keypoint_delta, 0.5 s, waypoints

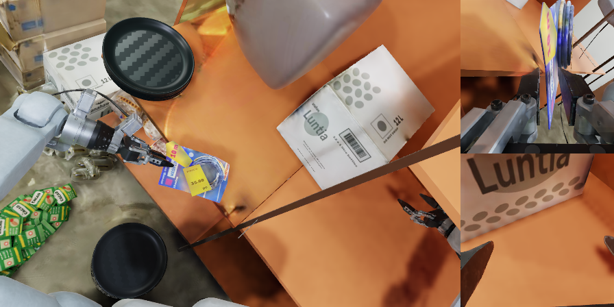R 914 703 285, -19 59 78, 96 -3 26, 101. L 171 762 301, 98 14 -16, -2 -69 -72, 17. Camera 1525, 37 84 39, 92 -40 0

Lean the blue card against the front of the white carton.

L692476616475501447488467426
